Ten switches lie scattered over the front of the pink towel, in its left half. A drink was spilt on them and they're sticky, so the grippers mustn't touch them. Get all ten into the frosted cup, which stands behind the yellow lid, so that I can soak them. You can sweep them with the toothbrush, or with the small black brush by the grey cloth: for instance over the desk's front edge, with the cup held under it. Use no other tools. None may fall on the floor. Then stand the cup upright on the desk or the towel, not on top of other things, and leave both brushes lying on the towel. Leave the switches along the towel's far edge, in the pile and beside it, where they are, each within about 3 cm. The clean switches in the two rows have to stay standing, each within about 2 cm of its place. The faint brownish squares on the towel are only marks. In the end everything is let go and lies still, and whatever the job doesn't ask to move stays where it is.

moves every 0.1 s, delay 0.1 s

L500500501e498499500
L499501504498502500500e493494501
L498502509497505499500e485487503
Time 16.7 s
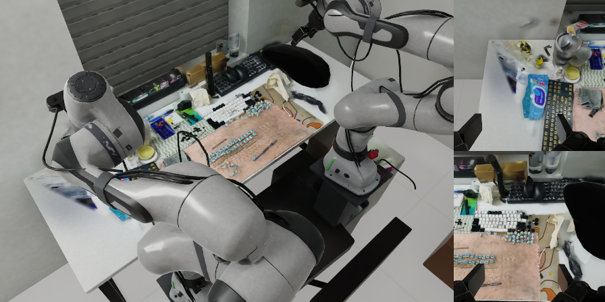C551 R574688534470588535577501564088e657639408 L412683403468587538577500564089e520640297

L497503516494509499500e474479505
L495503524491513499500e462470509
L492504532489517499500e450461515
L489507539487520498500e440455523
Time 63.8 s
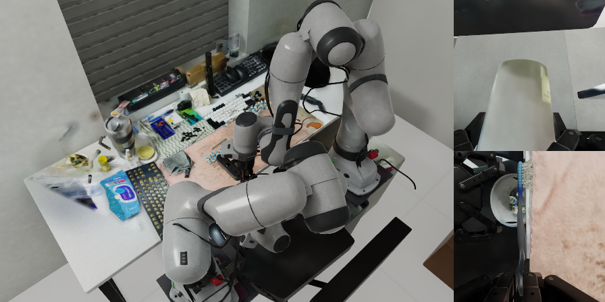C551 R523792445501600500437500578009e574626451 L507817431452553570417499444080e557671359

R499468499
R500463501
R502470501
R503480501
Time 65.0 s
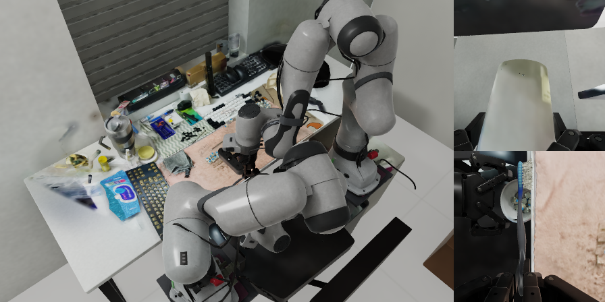C551 R523782445500600500437500578009e584620452 L507817431452553570417499444080e557671359

R497500500
R498501500
hold
hold
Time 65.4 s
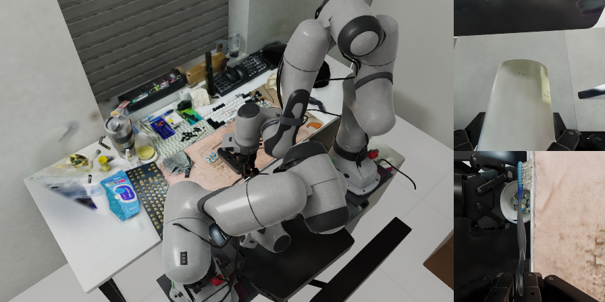C551 R523782444500600500437500578009e584620452 L507817431452553570417499444080e557671359

hold
R504502514 L506500493
R509503529 L512500485
R510503531 L513500483
R514503539 L517497477
R516502541 L518492475
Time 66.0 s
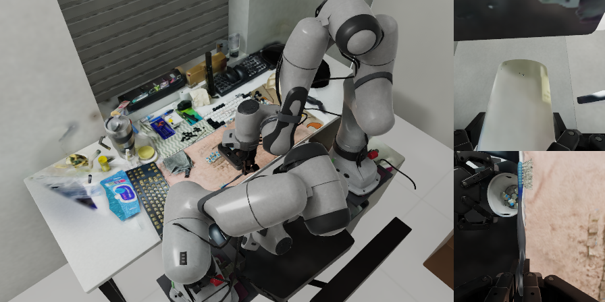C551 R524782451501600500439500579009e584620454 L509818429453554570417500443080e557671357

R514501534500497501491 L515489479
R514500533500497502491 L511472485
R513499532500497503491 L506456490
R514499533499497503491 L502444491
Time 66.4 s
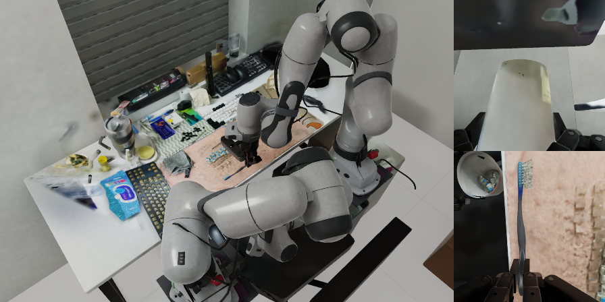C551 R527783460503600501439501579009e584620457 L514819424454554570417502444080e557670354

R514499535499497503491 L500436492
R514499536499498503491 L498432493
R514499535499498504491 L496430493
R514500534500498504491 L494431492
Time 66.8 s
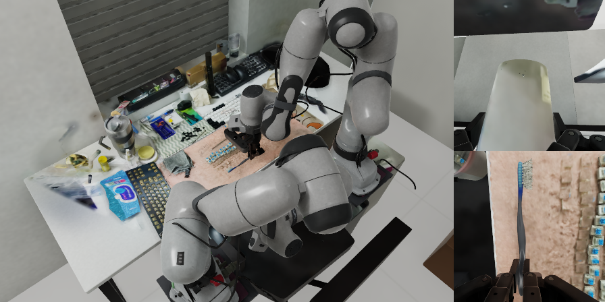C551 R531784472503600500438502579009e585620461 L516805424454553571417502444080e552656352

R514501533500498504491 L494431491
R514503532500498503491 L494432490
R510506524500498503491 L493433491
R507510516500498503491 L492434492
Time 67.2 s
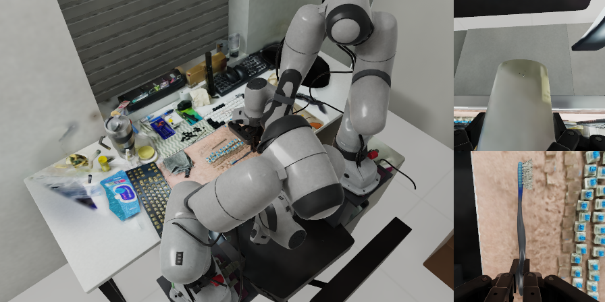C551 R534784482502600500438501578009e586620465 L516790424453553571417502444080e541640352

R504514508500498503491 L491435492
R503518503500498503491 L482446502
R502520501 L473456512497499501490
R501518501 L471468515
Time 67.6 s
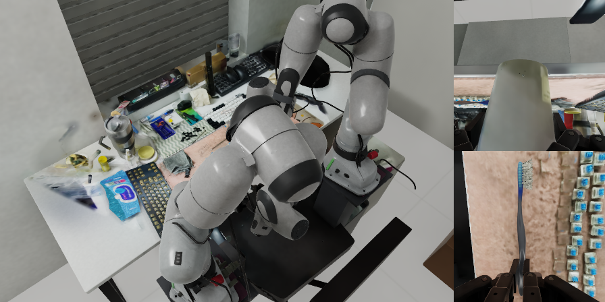C551 R535786485502600500438501578009e584621467 L515776425453552571417502444080e528628352

R500515501 L467479522
R499512502 L466486527
R497509502 L470490526
R497508502 L470494528
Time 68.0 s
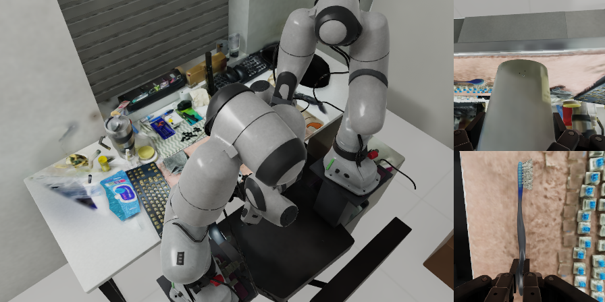C551 R537790484502600500437501578009e580623468 L506770433452552571418502443080e518623357

R496508502 L471497529
R497508502 L475499527
R497507502 L475503530
R497506502 L475507532
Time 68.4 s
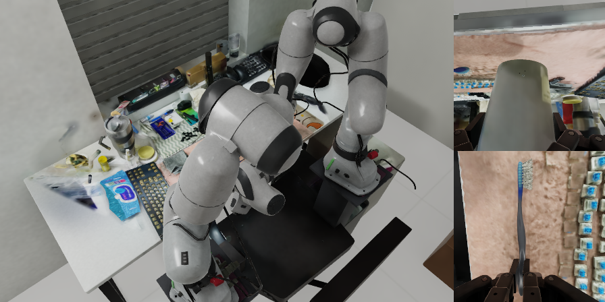C551 R536791484502600500437501578009e579624469 L497769441452553570417500444080e516623362

R497505502 L482515526
R497504502 L488521518
R498504502500499502523 L495522511
R499503501500499501523 L500521507
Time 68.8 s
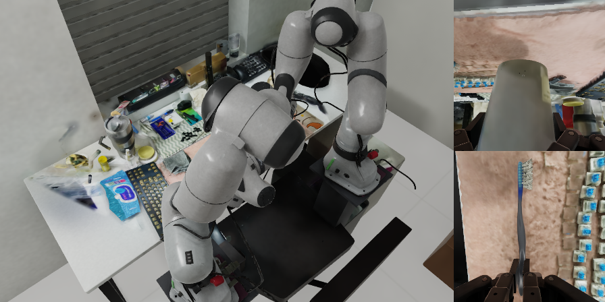C551 R536792485501600500437500578009e578624469 L491771447452554569418501443080e517625366

R499502501500500500522 L502518505
R499500500500500500512 L502515505
R499493500 L501511505
R500487499 L501507505
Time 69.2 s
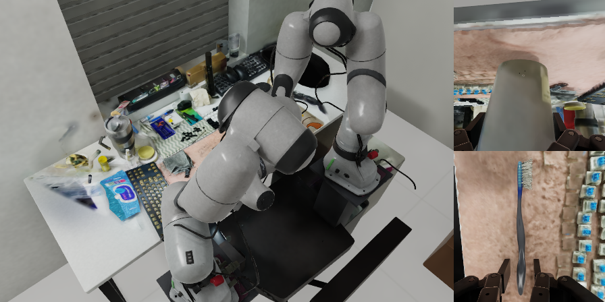C551 R536793485500600500437500577032e578625470 L491776448452553570418500443080e525630367

R499477501 L501504504
R498468503 L501503504
R497457507 L501503503500500499514
R496449510 L501503503500500500509
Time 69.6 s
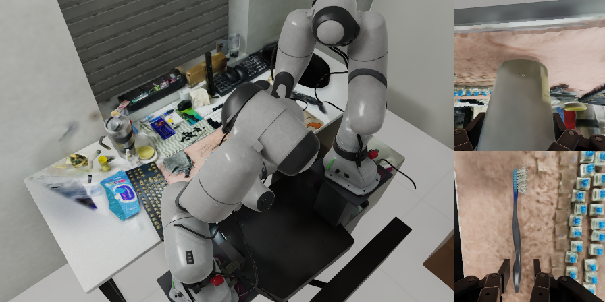C551 R534789486499600500437499578032e581623469 L491777448452553570417500444080e527631368

R498457508 L500502502500500500509
R498455508 L500501502
R498454508
R500463506
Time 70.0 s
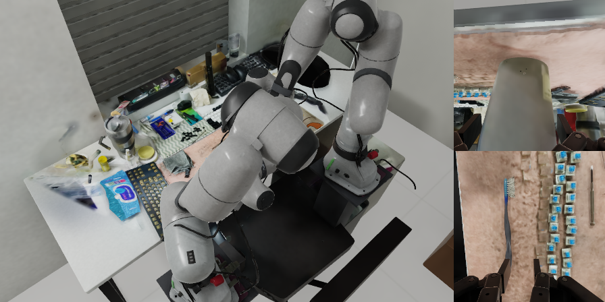C551 R531779489498600500437499578032e590618466 L492778449452553570418500443089e526632369

R502473503 L502497496
R506484500 L505494493
R508492498 L506491490
R508495498500499497500 L507488487
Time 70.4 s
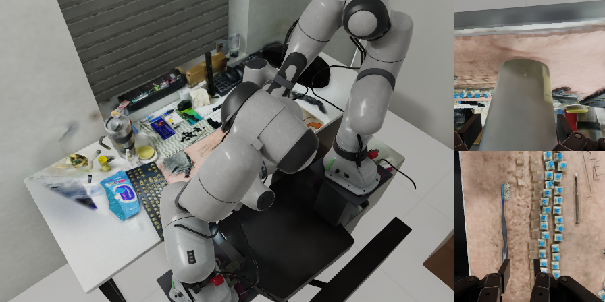C551 R529771491497600500437498578032e598615465 L492778449453554570417500444089e526631369

R508496498 L512479478
R508496498 L516471470
R506495498 L519465465
R504495498 L517465464
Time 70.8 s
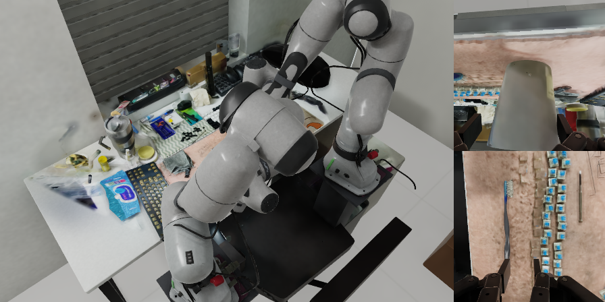C551 R530771491499600500436500577032e598615464 L496776446453553571417501444089e524629366

R502496498 L513468466
R501498498 L505475472
R502500499 L502479475
R502501499 L501481477
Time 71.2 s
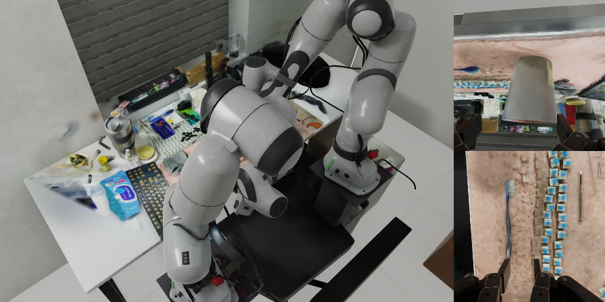C551 R530770491500600500436500577032e600615464 L501770440454552572417502444089e516623361

R502502499 L502483478
L502484480
L502485481
L501486481
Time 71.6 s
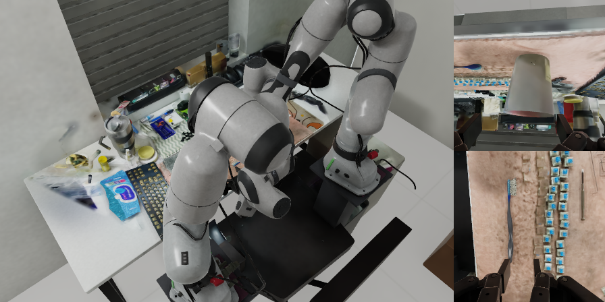C551 R531770490500600500437500577032e600615464 L503766437453553571417502444089e510619359

L500486482
L500487482
L499489484498499502500
L497491485498499502500
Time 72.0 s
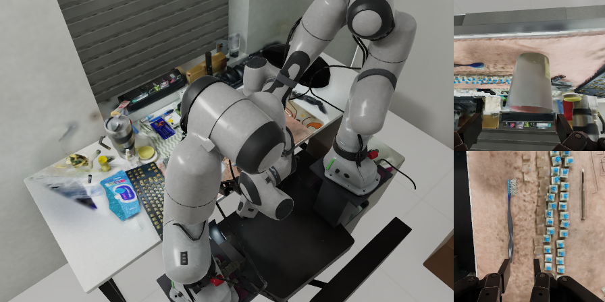C551 R531770490500600500437500577032e600615464 L504764435453552571417502444089e507618359

L496492487498499502500
L495493488498499502500
L496493488498499502500
L496494489498499503500
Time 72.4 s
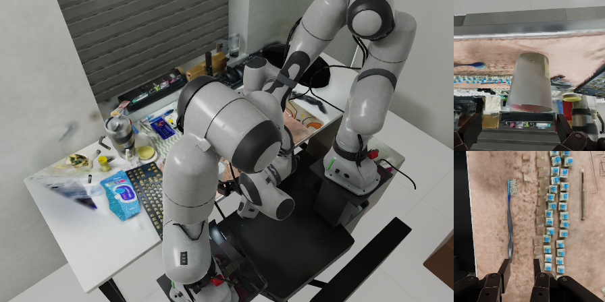C551 R531770490500600500437500577032e600615464 L505764434454553571417503444089e505617358

L497495490
L498496494
L498498497
hold
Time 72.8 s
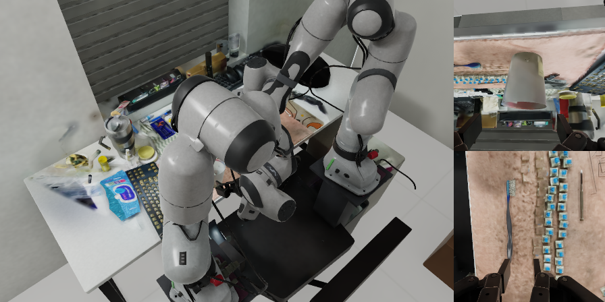C551 R531770491500600500437500577032e600615464 L504762431452553570417500443089e502616357

hold
hold
hold
hold
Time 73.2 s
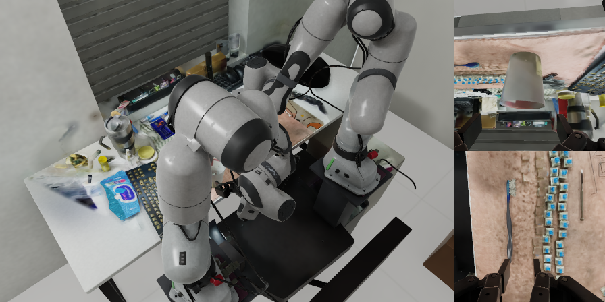C551 R531770491500600500437500577032e600615464 L503762431452553570418500443089e501616357

hold
hold
hold
hold
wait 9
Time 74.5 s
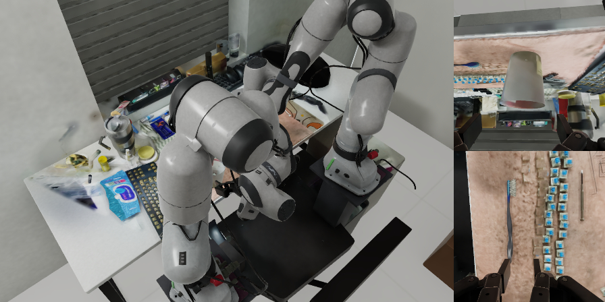C551 R531770490500600500437500577032e600615464 L503762431451553570418499443089e501616357

hold
hold
hold
hold
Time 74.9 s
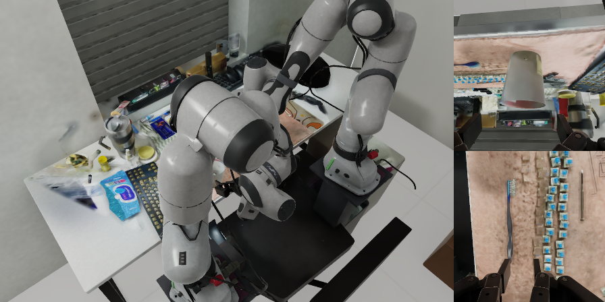C551 R531770490500600500437500577032e600615464 L503762432451552570418499443089e502616357

done
